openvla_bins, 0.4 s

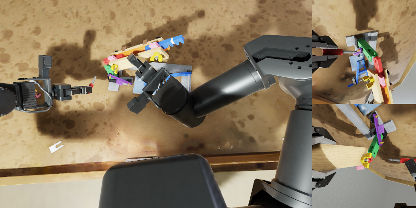R -73 -159 685, -52 -61 60, -54 -31 -78, 56. L -281 -58 751, 68 -13 72, 73 17 -66, 16. Camera 848, 0 -31 -95

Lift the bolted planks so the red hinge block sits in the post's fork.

128 130 133 128 128 128 99 128 128 128 128 128 128 0
